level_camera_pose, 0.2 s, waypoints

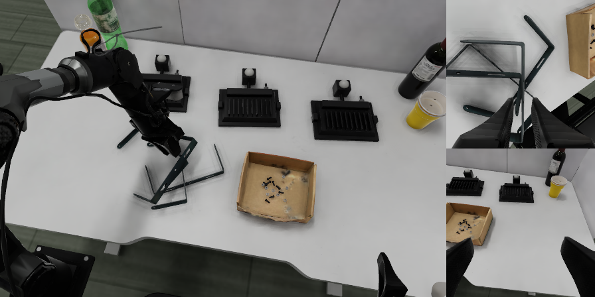R 286 471 52, 10 49 87, 99 -6 -8, 99. L -114 606 308, 34 90 -28, 77 -43 -47, 20. Camera 705, 0 89 45, 100 0 0
R571618263510549587599494492099 L472651327534590472577457453020

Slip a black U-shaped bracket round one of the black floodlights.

L473656325535589473576456453020
